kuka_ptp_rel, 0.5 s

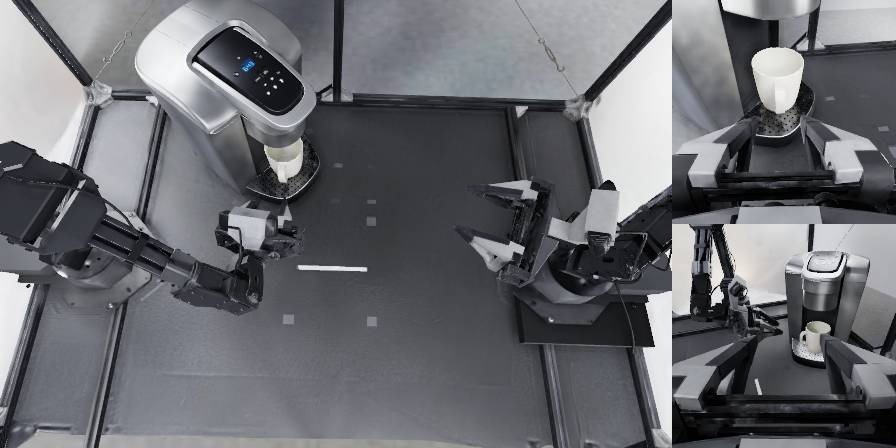R joints 39 -51 67 -100 61 108, 17 -193 317, 34 94 0, 94 -34 1, 58. L joints -18 16 31 -113 -84 42, 94 119 143, 93 -8 -35, -9 -100 -1, 41. Camera -216 -1 866, 35 0 -94, 3 -100 2

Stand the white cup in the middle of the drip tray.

R: GRIP(58.8)
L: PTP_REL {A1 -0.01, A2 0.16, A3 -0.04, A4 0.12, A5 -0.25, A6 -0.25}
L: GRIP(41.7)
